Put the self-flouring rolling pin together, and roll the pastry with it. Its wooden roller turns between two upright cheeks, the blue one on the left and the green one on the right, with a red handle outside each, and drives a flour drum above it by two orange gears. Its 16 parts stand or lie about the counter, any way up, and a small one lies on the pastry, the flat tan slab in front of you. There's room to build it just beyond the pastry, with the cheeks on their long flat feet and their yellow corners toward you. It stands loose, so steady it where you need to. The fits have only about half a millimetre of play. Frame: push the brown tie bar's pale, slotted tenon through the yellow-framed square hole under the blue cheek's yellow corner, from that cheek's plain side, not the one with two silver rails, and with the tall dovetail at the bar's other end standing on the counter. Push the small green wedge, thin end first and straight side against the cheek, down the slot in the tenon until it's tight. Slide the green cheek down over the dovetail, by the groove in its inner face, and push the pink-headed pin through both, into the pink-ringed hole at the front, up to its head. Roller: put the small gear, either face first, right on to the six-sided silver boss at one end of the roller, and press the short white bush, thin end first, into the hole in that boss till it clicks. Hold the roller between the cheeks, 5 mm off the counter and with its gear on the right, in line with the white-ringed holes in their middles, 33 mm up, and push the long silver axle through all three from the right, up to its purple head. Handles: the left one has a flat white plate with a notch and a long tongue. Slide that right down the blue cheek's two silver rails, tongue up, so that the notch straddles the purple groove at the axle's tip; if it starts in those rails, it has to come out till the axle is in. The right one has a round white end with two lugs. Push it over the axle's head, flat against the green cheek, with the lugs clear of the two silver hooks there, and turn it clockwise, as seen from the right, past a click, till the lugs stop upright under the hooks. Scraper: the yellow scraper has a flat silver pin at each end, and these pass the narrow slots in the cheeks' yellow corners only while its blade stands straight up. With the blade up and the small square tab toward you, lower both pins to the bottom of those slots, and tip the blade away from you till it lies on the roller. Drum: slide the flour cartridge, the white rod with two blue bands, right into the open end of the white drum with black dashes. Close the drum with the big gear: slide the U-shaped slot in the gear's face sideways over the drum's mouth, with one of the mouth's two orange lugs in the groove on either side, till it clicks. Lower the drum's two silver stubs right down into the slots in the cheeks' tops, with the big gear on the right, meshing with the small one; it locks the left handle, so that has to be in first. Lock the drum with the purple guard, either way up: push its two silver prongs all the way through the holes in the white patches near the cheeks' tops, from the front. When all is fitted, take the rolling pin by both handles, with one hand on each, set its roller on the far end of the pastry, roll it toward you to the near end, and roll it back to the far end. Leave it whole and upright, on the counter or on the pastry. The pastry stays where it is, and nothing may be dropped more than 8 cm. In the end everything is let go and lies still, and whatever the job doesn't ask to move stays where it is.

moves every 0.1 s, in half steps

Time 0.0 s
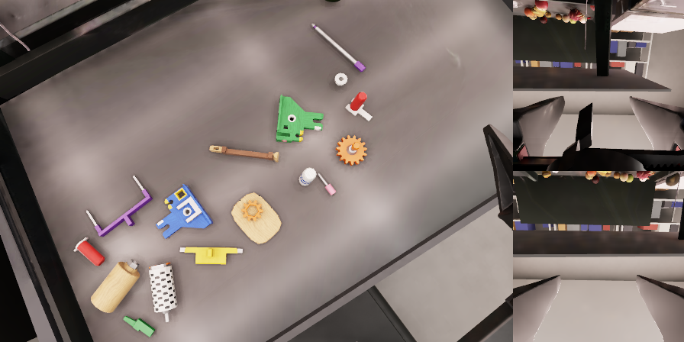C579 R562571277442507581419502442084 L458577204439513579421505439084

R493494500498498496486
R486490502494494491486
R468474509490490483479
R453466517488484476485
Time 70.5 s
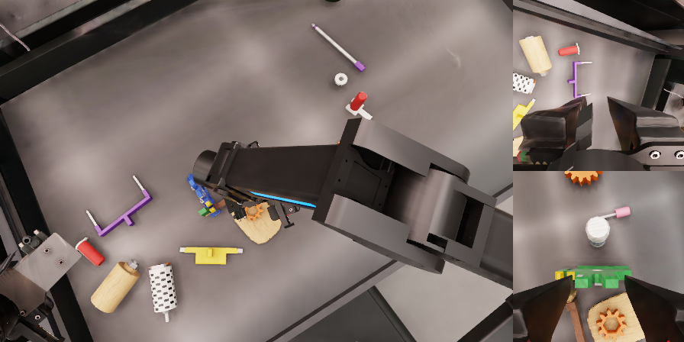C579 R515669275539591514535499406058 L419615236468589534441454566026

R504512505
R502506504
R502504504
R502502504
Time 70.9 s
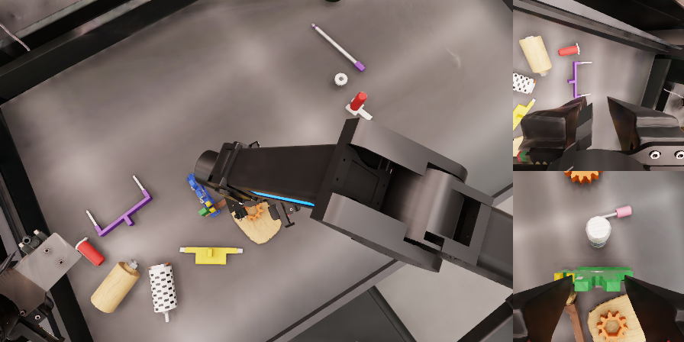C579 R516670275538591514535499406058 L419615236468589534441454566026

hold
hold
hold
hold
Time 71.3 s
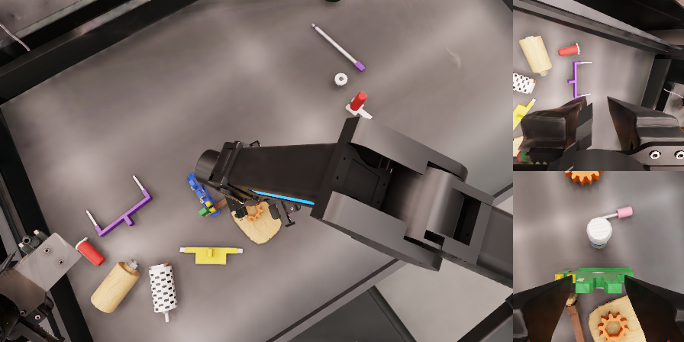C579 R516670275538591514535500406058 L419615236468589534441454566026

R500500500500500500460
R500500500500500500460
R500500500500500500460
R500500500500500500461
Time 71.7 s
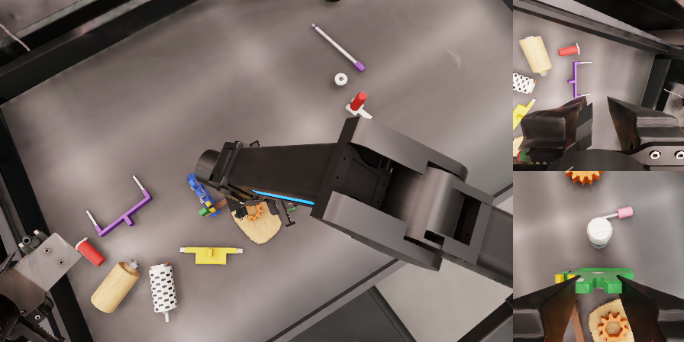C579 R516670276538591514535500406040 L419615236468589534441454566026

R500500500500500500461
R500500500500500500461
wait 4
R500492500
R500482500
R498466499500506503490
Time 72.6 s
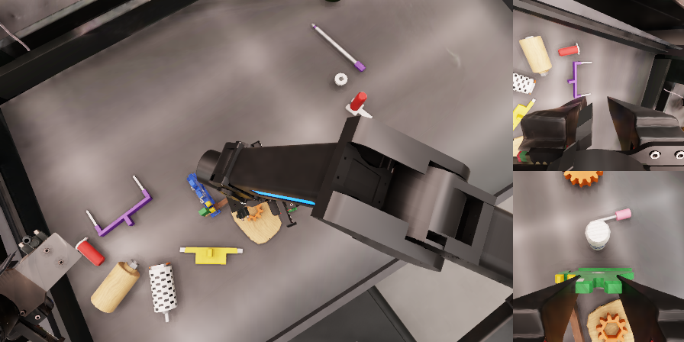C579 R517669275539591514535499406040 L419615236468589534441454566026

R493452500501512506490
R486456502506532512490
R486464502508550516490
R485476504509570522490
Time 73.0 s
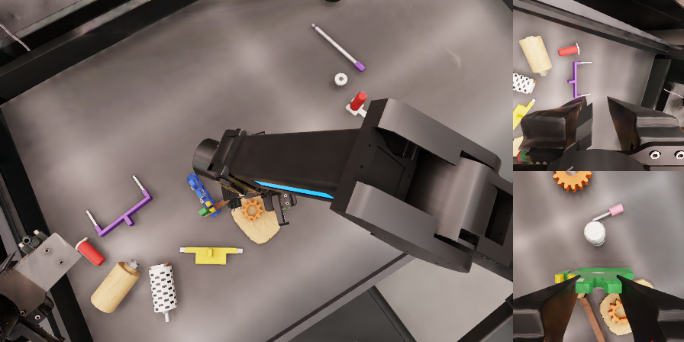C579 R515662276534593509514505401040 L419615236468589534441454566026

R481480506509582524490
R474484508511590526490
R471482509509592524490
R468480509507592525490
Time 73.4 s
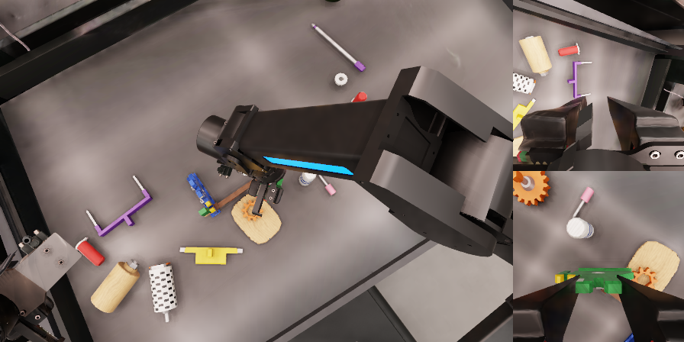C579 R512660277523597499460508409040 L419615236468589534441454566026

R469478512503592522490
R467478515503592520490
R467478515501592518490
R468482516497594518490
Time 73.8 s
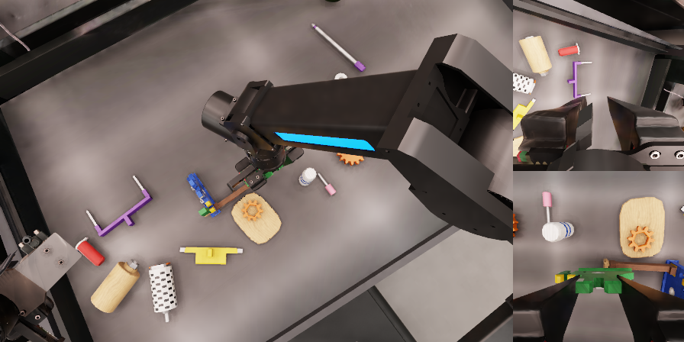C579 R508658279509599490416502446040 L419615236468589534441454566026

R467486518494594518490
R467492521491594516490
R466494522489592514490
R465494524486592512490
